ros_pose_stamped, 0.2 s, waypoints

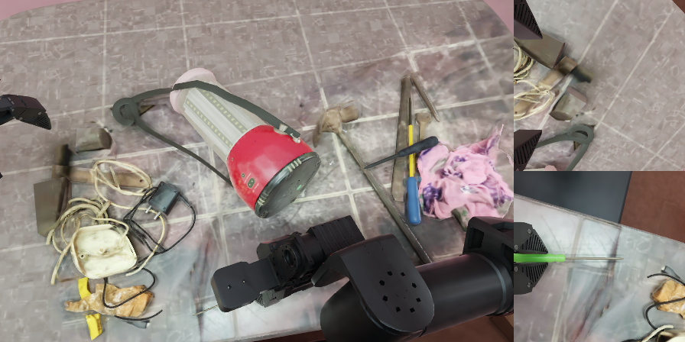R 245 45 17, -7 28 -96, 97 26 0, 10. L 488 385 152, 28 -18 -94, 52 -80 31, 103. Camera 155 59 761, 38 -5 -92, -12 -99 0
right_pose: {position: {x: 0.2454, y: 0.0447, z: 0.0170}, orientation: {x: -0.603, y: -0.784, z: -0.091, w: 0.117}}
right_gripper: {position: 0.0096}
left_pose: {position: {x: 0.4882, y: 0.3846, z: 0.1520}, orientation: {x: 0.941, y: 0.293, z: 0.110, w: 0.129}}
left_gripper: {position: 0.1032}

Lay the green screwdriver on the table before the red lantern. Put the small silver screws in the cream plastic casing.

right_pose: {position: {x: 0.2455, y: 0.0448, z: 0.0170}, orientation: {x: -0.603, y: -0.784, z: -0.089, w: 0.121}}
right_gripper: {position: 0.0225}
left_pose: {position: {x: 0.4883, y: 0.3847, z: 0.1519}, orientation: {x: 0.941, y: 0.292, z: 0.110, w: 0.129}}
left_gripper: {position: 0.1041}
